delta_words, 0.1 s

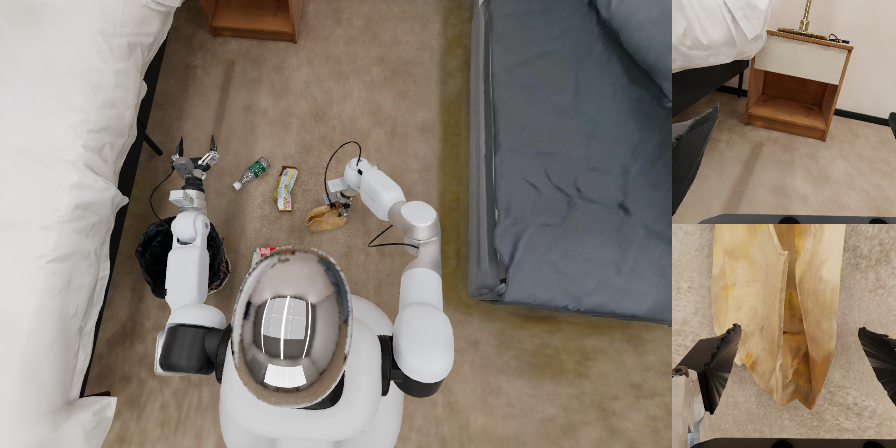R 19 1387 496, -24 97 -5, -34 -3 94, 73. L -418 1024 602, -1 -4 100, 99 -17 1, 101. Camera 1438, 1 96 29, 100 -1 0

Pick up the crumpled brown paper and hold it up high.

R left 1 down 9 near 1 tipaway 0 open 1
